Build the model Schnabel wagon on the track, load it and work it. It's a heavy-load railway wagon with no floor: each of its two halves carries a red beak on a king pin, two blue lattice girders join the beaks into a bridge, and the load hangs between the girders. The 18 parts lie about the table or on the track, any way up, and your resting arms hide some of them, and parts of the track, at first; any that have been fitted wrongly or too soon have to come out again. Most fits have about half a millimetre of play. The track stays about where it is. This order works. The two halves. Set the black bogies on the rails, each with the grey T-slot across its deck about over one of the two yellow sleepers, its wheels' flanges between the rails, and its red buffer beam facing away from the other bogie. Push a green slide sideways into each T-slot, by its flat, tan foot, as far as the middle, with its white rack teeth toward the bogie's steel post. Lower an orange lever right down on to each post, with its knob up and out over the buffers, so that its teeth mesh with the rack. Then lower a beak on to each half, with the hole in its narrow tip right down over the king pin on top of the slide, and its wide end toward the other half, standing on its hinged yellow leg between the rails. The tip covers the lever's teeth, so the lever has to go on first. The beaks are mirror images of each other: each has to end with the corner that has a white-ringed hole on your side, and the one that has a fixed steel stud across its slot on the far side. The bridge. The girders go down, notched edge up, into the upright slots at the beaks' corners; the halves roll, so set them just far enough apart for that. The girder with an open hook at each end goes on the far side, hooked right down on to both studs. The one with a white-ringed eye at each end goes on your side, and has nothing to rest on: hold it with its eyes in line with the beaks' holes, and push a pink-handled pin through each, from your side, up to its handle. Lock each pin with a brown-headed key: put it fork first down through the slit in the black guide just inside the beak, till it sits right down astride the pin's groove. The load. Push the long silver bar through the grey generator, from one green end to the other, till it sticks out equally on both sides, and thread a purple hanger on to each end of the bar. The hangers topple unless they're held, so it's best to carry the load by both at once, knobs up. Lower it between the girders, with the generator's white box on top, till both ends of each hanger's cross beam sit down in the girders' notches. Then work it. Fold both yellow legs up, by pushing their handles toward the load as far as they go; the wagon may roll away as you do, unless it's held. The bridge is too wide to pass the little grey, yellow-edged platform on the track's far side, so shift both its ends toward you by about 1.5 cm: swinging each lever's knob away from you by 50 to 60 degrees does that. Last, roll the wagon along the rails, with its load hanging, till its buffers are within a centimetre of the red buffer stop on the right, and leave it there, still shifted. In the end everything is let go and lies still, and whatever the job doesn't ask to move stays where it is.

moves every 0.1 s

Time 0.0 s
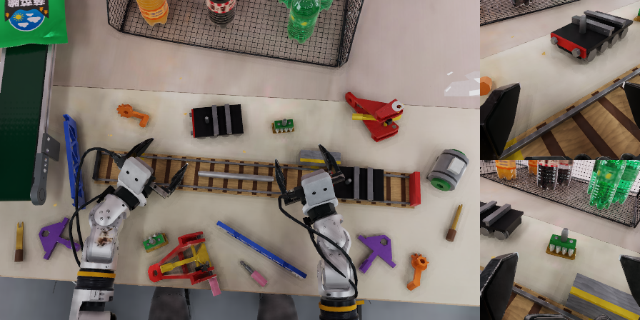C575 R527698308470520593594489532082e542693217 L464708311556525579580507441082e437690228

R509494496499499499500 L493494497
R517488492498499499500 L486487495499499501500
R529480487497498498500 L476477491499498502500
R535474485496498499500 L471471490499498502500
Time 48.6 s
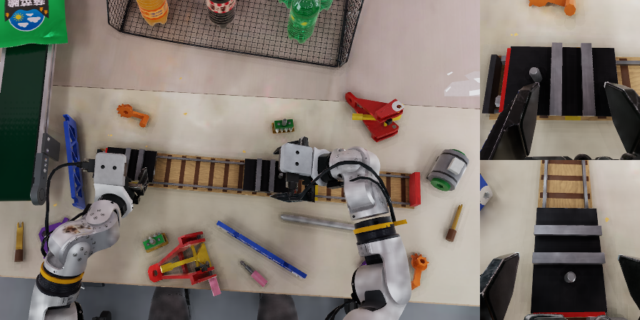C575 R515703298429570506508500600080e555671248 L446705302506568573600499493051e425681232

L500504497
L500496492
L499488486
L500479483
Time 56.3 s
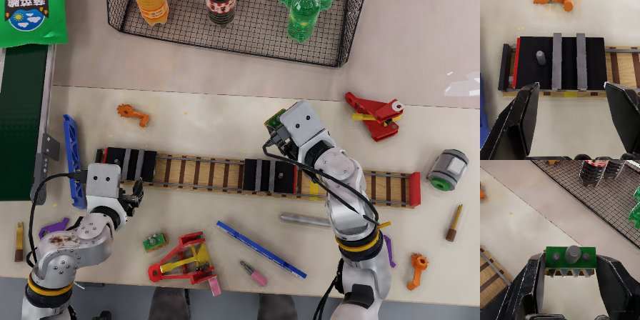C575 R516678318453555569579491561038e549673251 L446699295505569572600500493051e423680230

R480506452500464495490
R485512447496465495490
R489516445494466494490
R496522443492468494490
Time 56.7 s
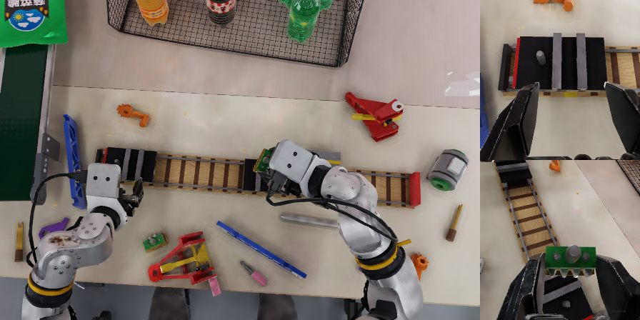C575 R509683297432563537540490591038e560670243 L446699295505569572600500493051e423680230

R499526442491468494490
R503532454491474495490
R505534467493479496490
R507535490496489497490
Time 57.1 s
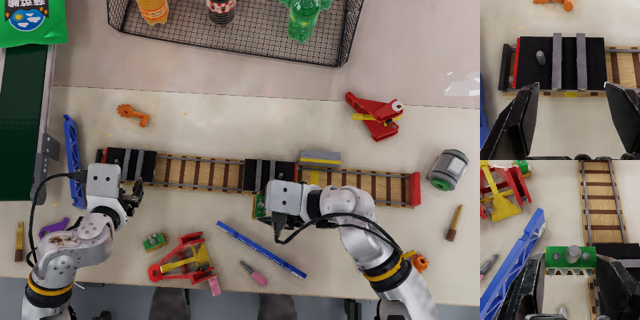C575 R508694280428569506508499600038e563670237 L446699295505569572600500493051e423680230

R508533506499497498490
R507526513
R507520512
R507512509
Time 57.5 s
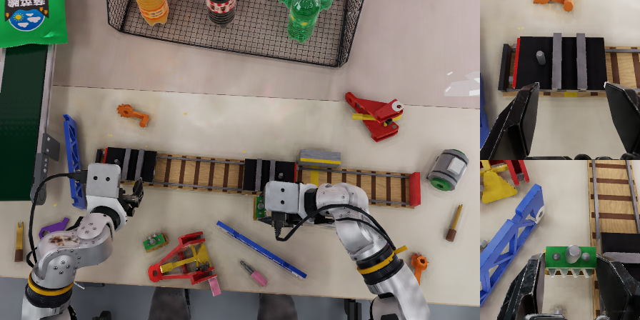C575 R508702282428570503504500600038e562673237 L446699295505569572600500493051e423680230

R506506506
R506502505
R506501504
R506500504
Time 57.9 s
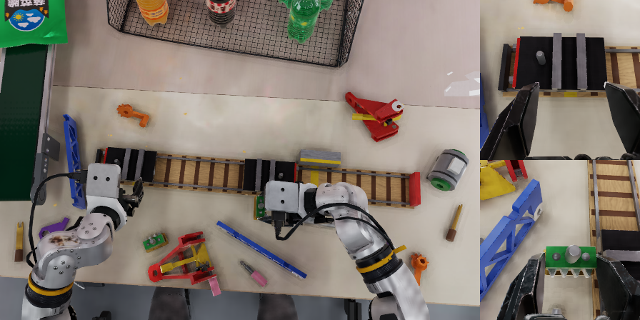C575 R508703282428570503504500600038e561673237 L446699295505569572600500493051e423680230

R506500504
R505500504
R504500503
R502500502
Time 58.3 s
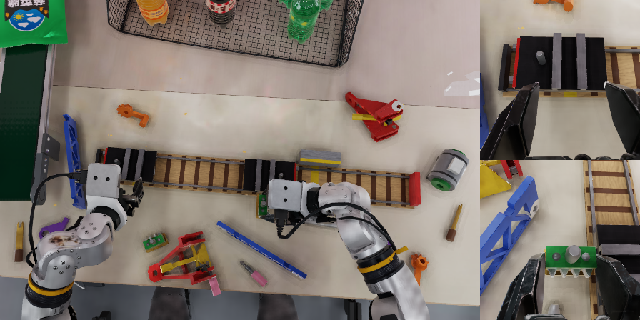C575 R510703283429570505507500600038e561673237 L446699295505569572600500493051e423680230

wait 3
R500501501
R501502502500500499490
R501502502
hold
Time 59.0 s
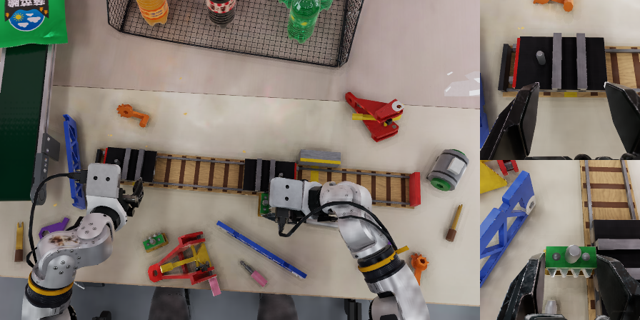C575 R511704284429570506508500600038e561673237 L446699295505569572600500493051e423680230

R498499500
R498499500
R497499500
R498499500
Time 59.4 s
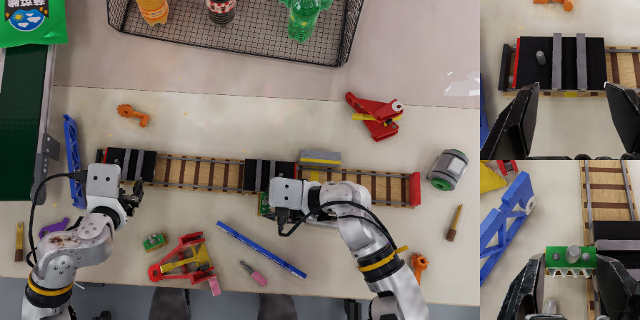C575 R510704284429570506508500600038e561673237 L446699295505569572600500493051e423680230

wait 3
R500500501
R500500503
R500500504
R501501505
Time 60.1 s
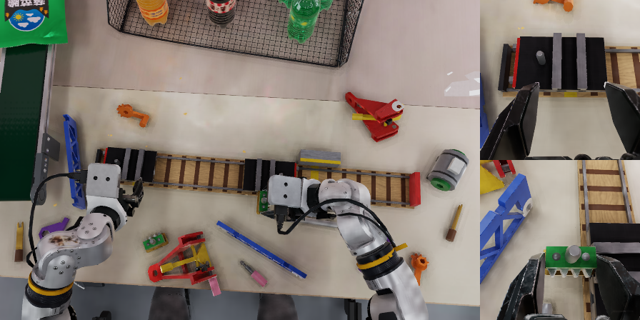C575 R510703285429570506507499600038e561673238 L446699295505569572600500493051e423680230

R501501505
R501501505
R501500504
R500500505
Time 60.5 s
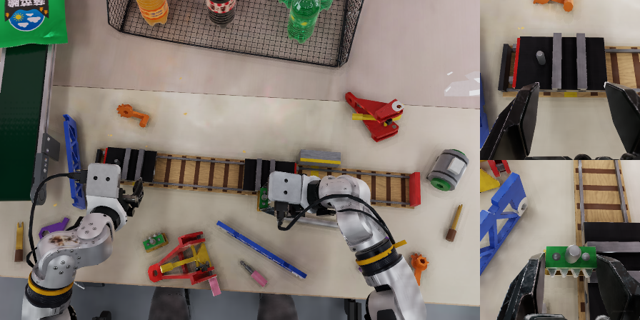C575 R510703286429570506507499600038e560673239 L446699295505569572600500493051e423680230

R500500506
R501500508
R501500507
R501500508
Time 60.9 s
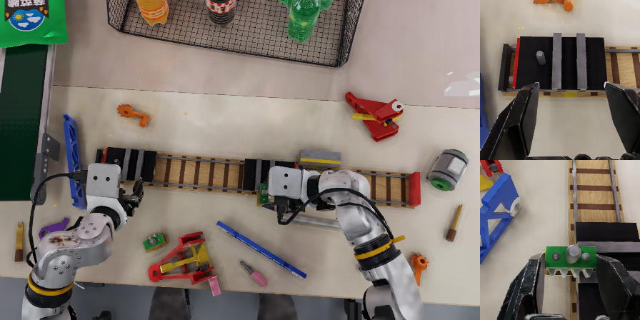C575 R510703289429570506507500600038e559673241 L446699295505569572600500493051e423680230

R501500508
R501500508
R501500508
R501500508
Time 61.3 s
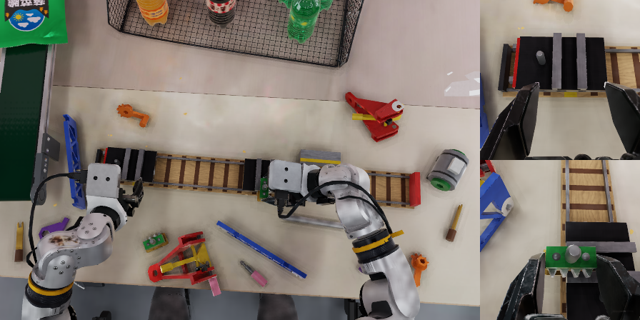C575 R510703292429570506507500600038e558672243 L446699295505569572600500493051e423680230

R501500508
R501500508
R501500508e500493506
R501500507e500493505
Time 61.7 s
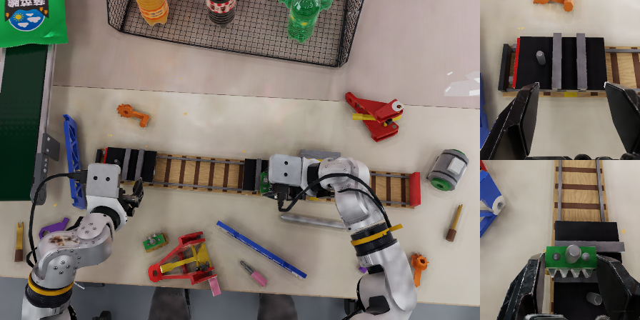C575 R511703294430571505507499600038e557671245 L446699295505569572600500493051e423680230

R501500507
R501500508
R501500508
R501500507
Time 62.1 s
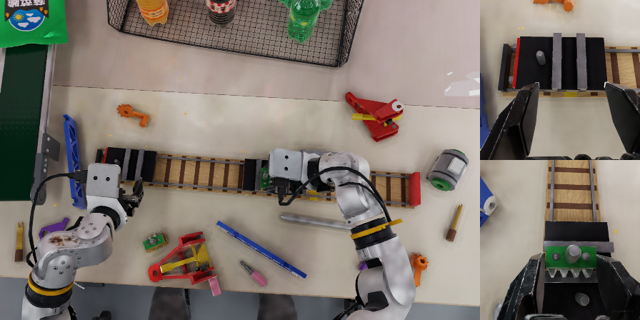C575 R511703296430571505507499600038e556670247 L446699295505569572600500493051e423680230

R501500508
R502500508
R501500505
R501500502
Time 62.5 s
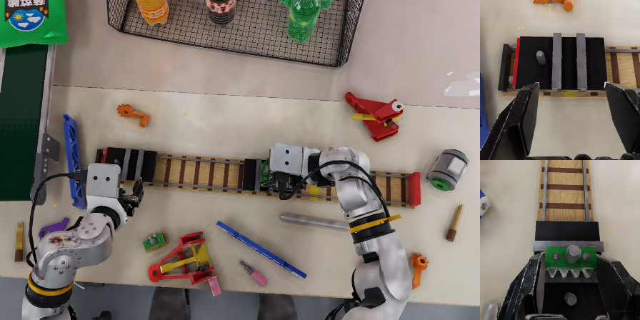C575 R511703299429570506507499600038e555669249 L446699295505569572600500493051e423680230

hold
hold
R501500501500501500517
R501500501500501500517
R501500501500501500515
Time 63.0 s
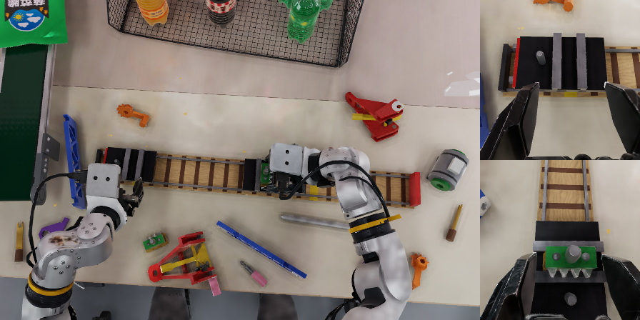C575 R511703299429570506507499600053e555669249 L446699295505569572600500493051e423680230

hold
hold
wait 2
R507493500
R513485499
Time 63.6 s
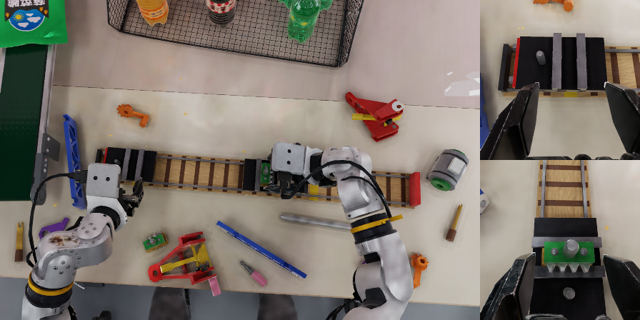C575 R512703299430571506508500600054e555669249 L446699295505569572600500493051e423680230

R515479498
R512475498
R506483498
R501491499
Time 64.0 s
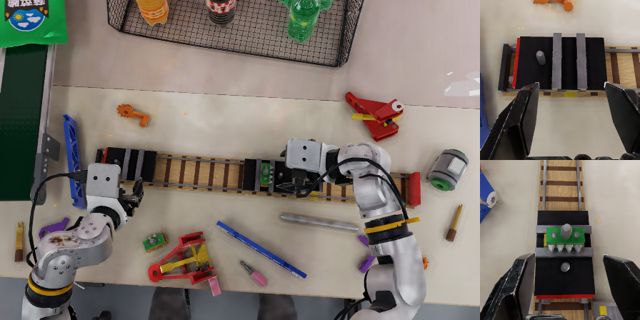C575 R518697299430571507509499600054e558666248 L446699295505569572600500493051e423680230

R498496499
R498497499
R498497500
R498497500
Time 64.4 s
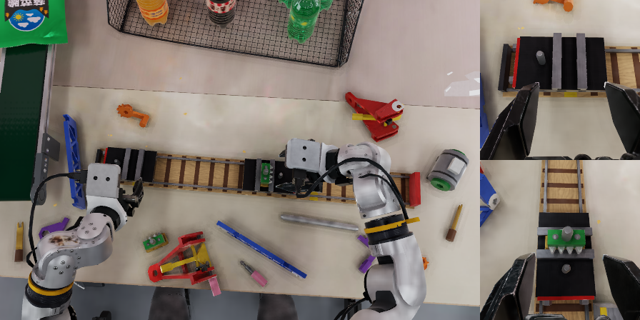C575 R517696298430571506508499600054e558666248 L446699295505569572600500493051e423680230

hold
hold
hold
hold
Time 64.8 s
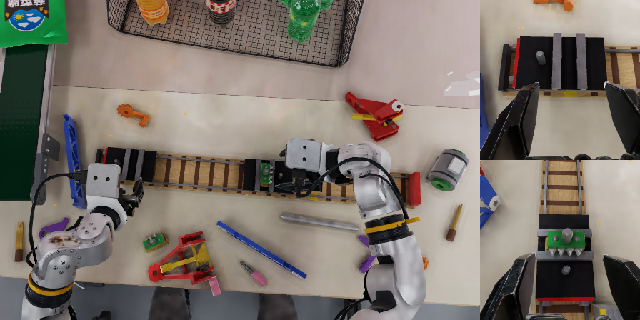C575 R517696298429571506508499600054e558666248 L446699295505569572600500493051e423680229

L501501494501506499487
L501502487503512499487
L498500479505519499492
L497497476507524499500
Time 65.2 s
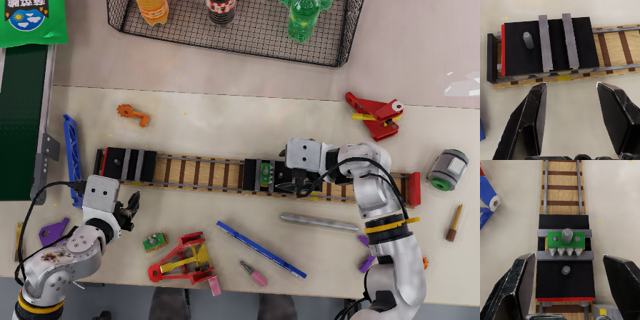C575 R517696298429571506508499600054e558666248 L447700290517569571598496480039e421679224

L495494471509530498500
L496492468512535497500
L498490468514538496500
L500492468514539496500
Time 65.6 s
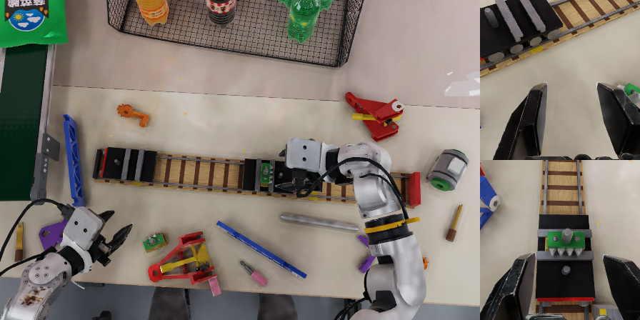C575 R517696298429571506508499600054e558666248 L445701277548561563583493444038e415668204

L502499472512535498500
L505506473509531499500
L508512477506525499500
L510515480504521499500
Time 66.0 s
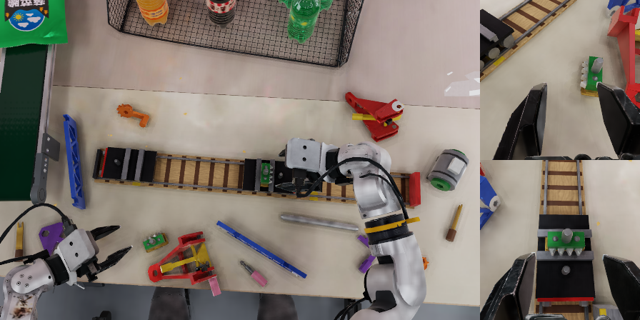C575 R517696298429571506508499600054e558666248 L447701268572552547555499417038e415667201

L509513486503516499500
L508512489501512499500
L504508492500506500500
L501505495
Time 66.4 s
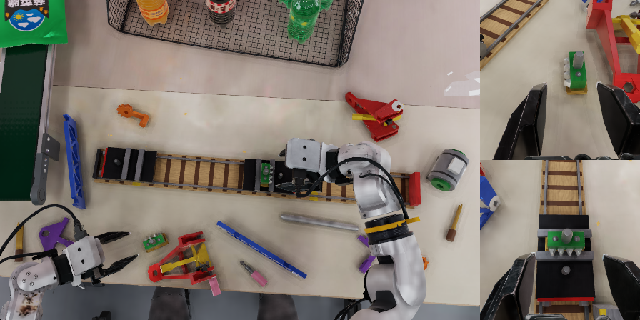C575 R517696298429571506508499600054e558666248 L450705265579549537541502409038e416670202

L499503496
L499502497
L499502497
L499502497
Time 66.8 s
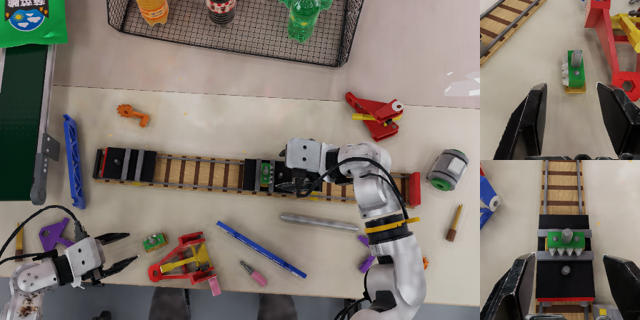C575 R517696298429571506508499600054e558666248 L450705264579550536541502409038e416670202

L499501498
hold
hold
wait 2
L508508503
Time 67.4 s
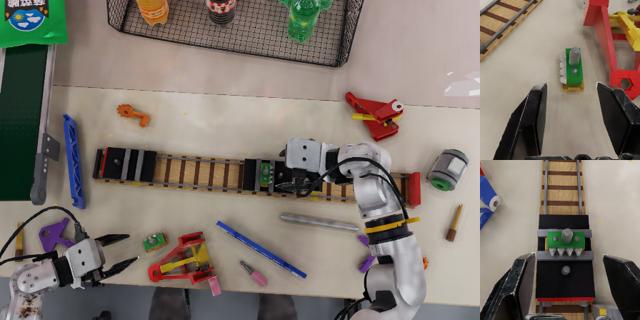C575 R517696298429571506508499600054e558666248 L450705264579550536541502409038e416670202

L515515506499499501500
L515515505
L511512502
L510507502
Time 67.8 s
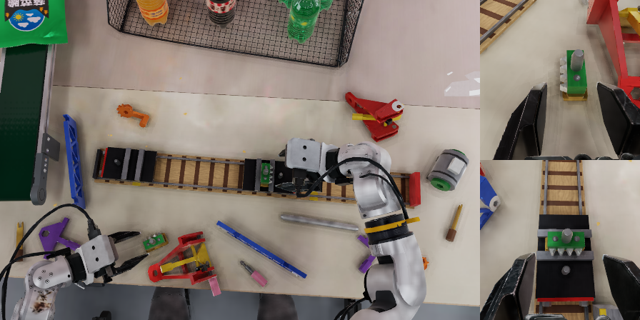C575 R517696298429571506508499600054e558666248 L454709266578551536542501409038e417672204

L510506503
L510506503
L508504502
L505503501
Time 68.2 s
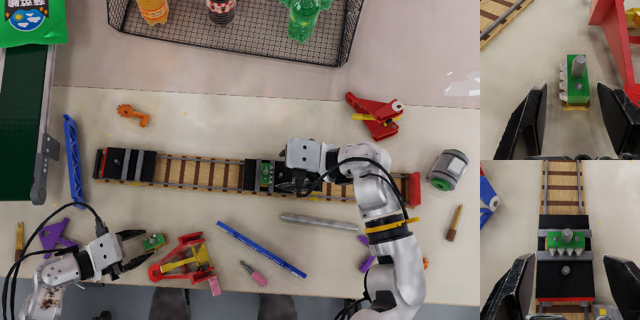C575 R517696298429570506508499600054e558666248 L457711266578551536542501409038e418674205

L503501500500501500462
L502500500500501500462
L502500500500500500477
L502500501500500500479
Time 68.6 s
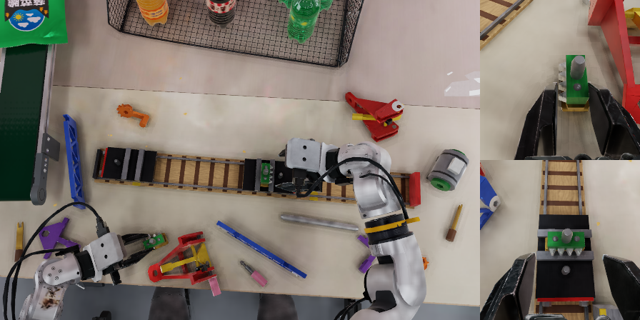C575 R517696298429570506508499600054e558666248 L457711267578551536542501409022e418674205

L502500500500500500479
L501500500500500500479
L501488499
L501475499
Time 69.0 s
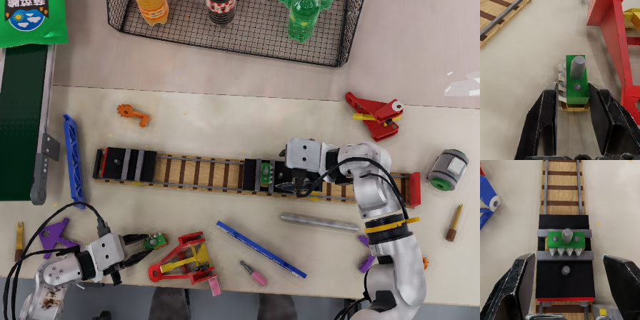C575 R517696298429570506508499600054e558666248 L457711266578552536541501409022e418673205

L501476501
L501484504
L500494503
L499496502
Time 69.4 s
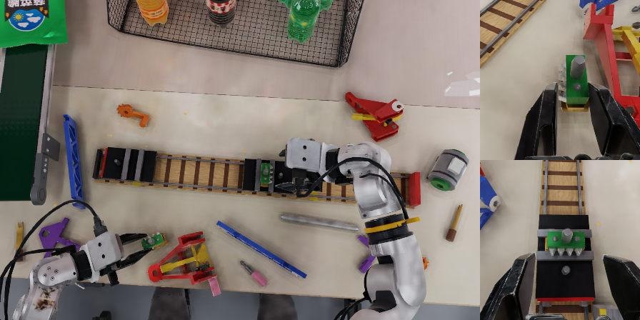C575 R517696298429570506508499600054e558666248 L457706266578552536541500409022e416671204

L500496502
L500497501
hold
hold
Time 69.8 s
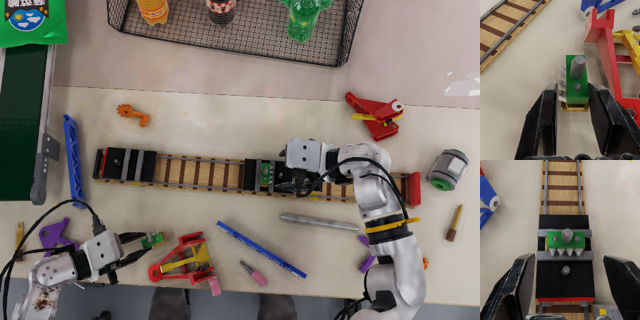C575 R517696298429570506508499600054e558666248 L457705267578551536542501409022e416670204

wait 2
L497500504500495500490
L495499508500489500490
L491499511500480499490
L490498512500475499490
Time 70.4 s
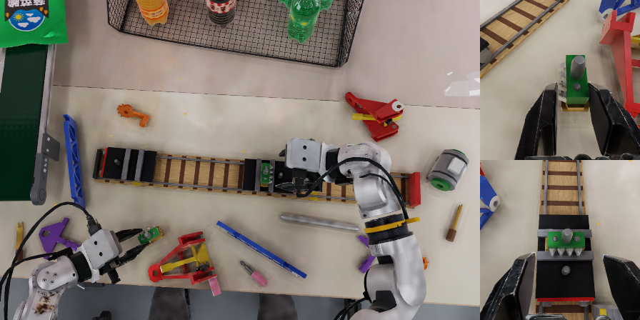C575 R517696298429570506508499600054e558666248 L455705269571551548556501417022e417671202

L486497514500469500490
L484496515500466501490
L483497517500464500490
L484497519500464500490
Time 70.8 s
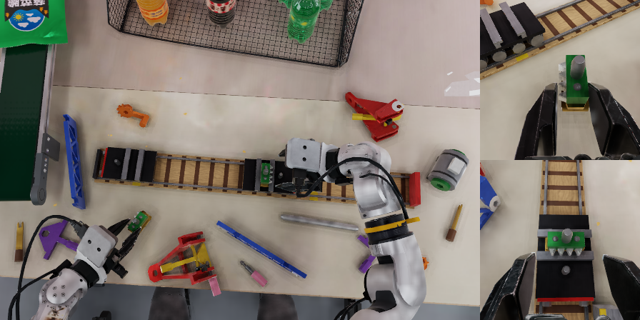C575 R517696298429570506508499600054e558666248 L450704274549550571582501443022e421673197

L485498520499467501490
L488499520498470501490
L491501519498476501490
L494503518498481500490
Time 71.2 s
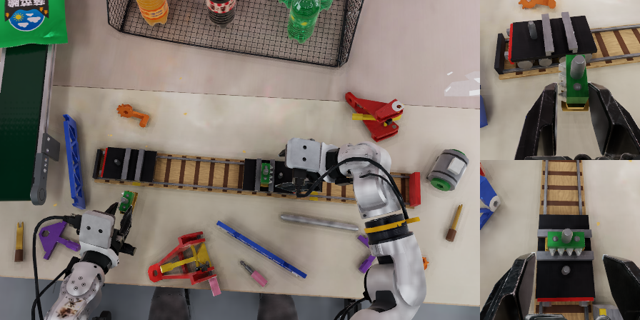C575 R517696298429570506508499600054e558666248 L445702284516549586598501481022e427683202

L496505514497487500490
L498504511498490500490
L500506504497495501490
L502505501
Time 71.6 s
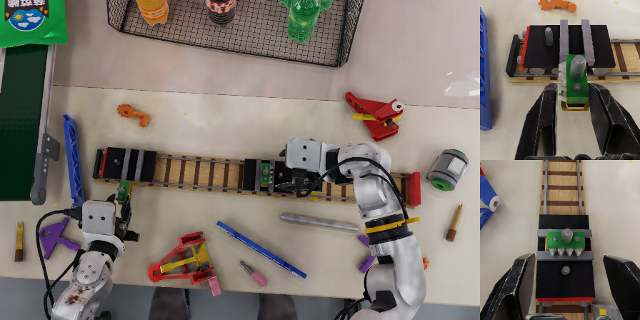C575 R517696298429570506508499600054e558666248 L443702288505551586600502493022e431687207

L503503500
L503502500
L504501500
L503501501
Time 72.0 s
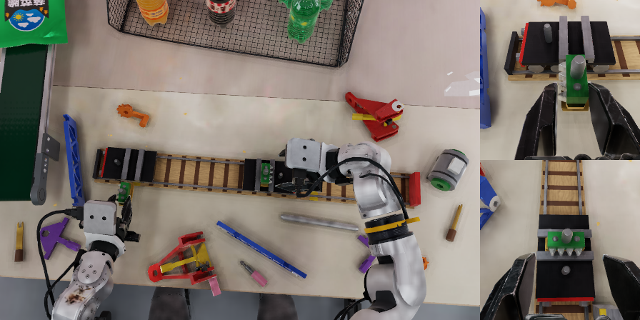C575 R517696298429570506508499600054e558666248 L444703288506551586600502492022e431687208

L502501501
hold
hold
hold
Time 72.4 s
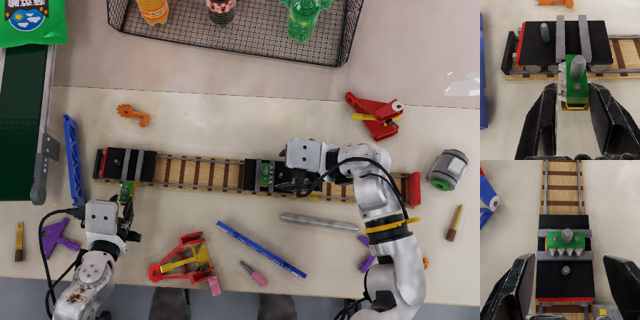C575 R517696298429570506508499600054e558666248 L444703288506552585600502492022e431687208

hold
L500499502
L501499503
L501500504
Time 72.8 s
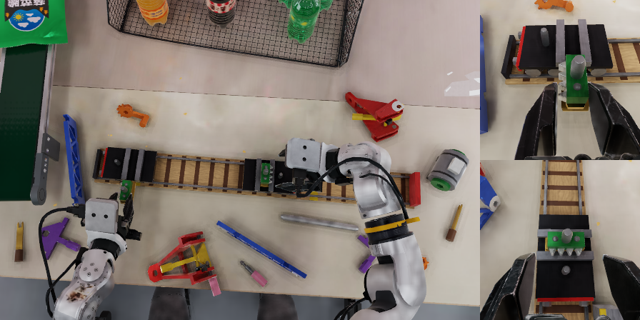C575 R517696298429570506508499600054e558666248 L444702289506551586600502492022e431687209

L501502503
L501502504
L501501504
L500501504
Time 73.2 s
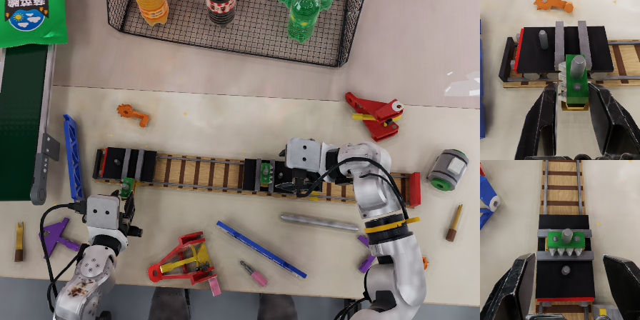C575 R517696298429570506508499600054e558666248 L445703290506551586600502492022e431688211

L500500504
L501500506
L501500507
L501500507e496498506
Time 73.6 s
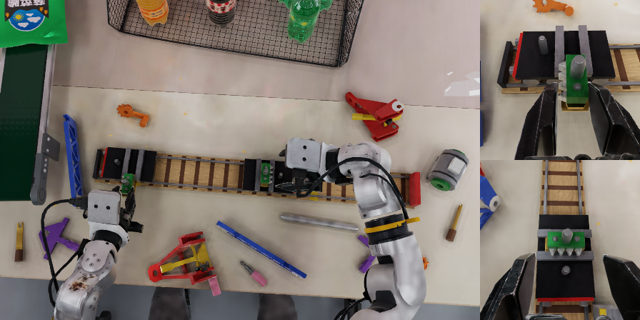C575 R517696298429570506508499600054e558666248 L445703292506552585600502492022e431688213

L501500507e495498506
L501500508
L501500507
L501500507
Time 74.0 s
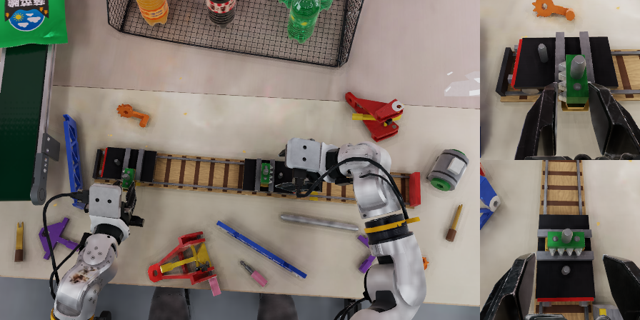C575 R517696298429570506508499600054e558666248 L445703295506551586600502492022e430688216

L501500508
L500500507
L500500507
L500500507
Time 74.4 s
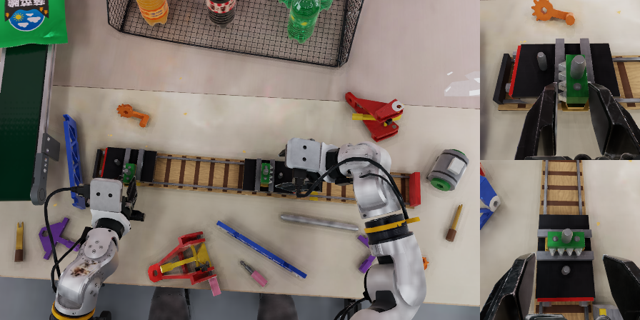C575 R517696298429570506508499600054e558666248 L445703297506551586600502492022e430688218

L501500507
L501500507
L500500508
L500500507
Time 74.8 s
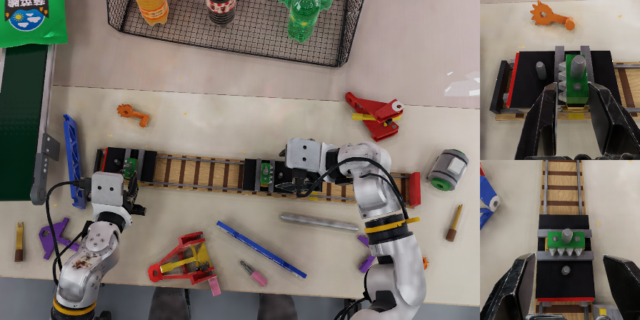C575 R517696298429570506508499600054e558666248 L446703300506551586600502492022e430688220

L500500508
L500499508
L500500507
L500500504
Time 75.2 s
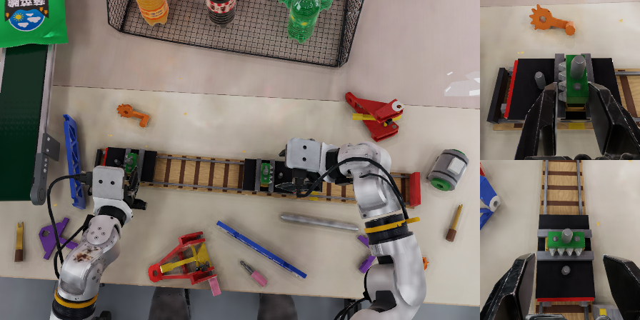C575 R517696298429570506508499600054e558666248 L446703302506552585600502492022e431688223

L500500502
hold
hold
L500499501500500500517
L500499501500500500517
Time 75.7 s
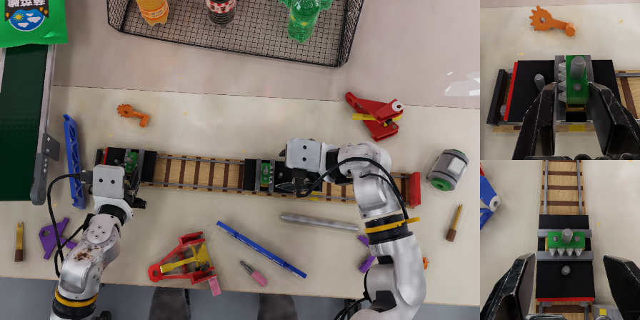C575 R517696298429570506508499600054e558666248 L446703303506551586600502492030e431688223

L500500500500500500514
hold
hold
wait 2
L499495492
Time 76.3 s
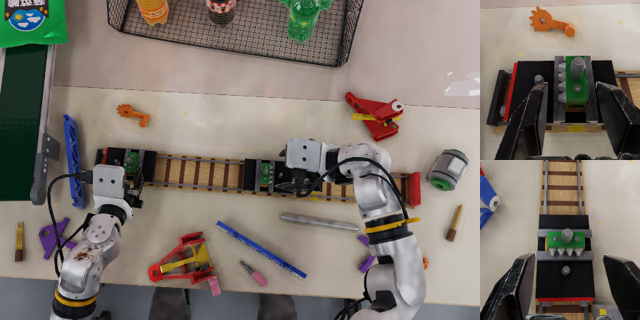C575 R517696298429570506508499600054e558666248 L446703302506552585600502492037e431688223

L499489484
L500483480
L500480480
L501486487
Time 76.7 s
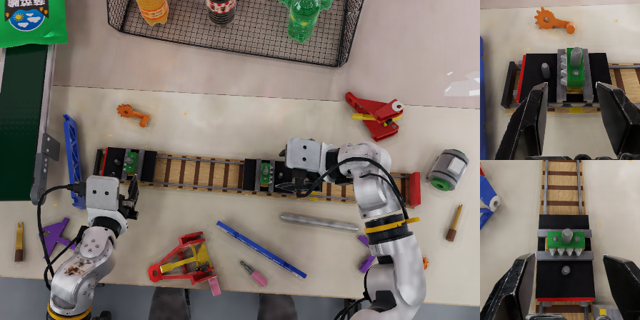C575 R517696298429570506508499600054e558666248 L445698296506551586600502492037e430688220

L501493494
L501498498
hold
hold
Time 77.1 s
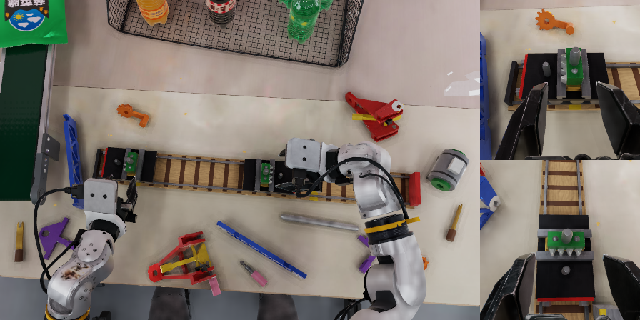C575 R517696298429570506508499600054e558666248 L445697295506551586600502492037e430688220

hold
hold
hold
L503492503499501499491
